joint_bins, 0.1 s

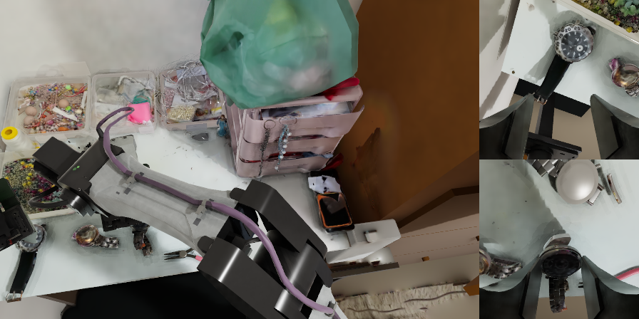R joints 51 129 104 -57 18 44, 303 96 38, 32 -9 -94, 7 -99 11, 44. L joints 13 84 59 -51 -4 -12, 257 297 92, 21 13 -97, 44 -90 -2, 66. Camera 72 -11 673, 46 -14 -88, -16 -98 8

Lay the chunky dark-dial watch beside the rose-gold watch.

128 128 127 130 128 128 0 128 128 128 128 128 128 192
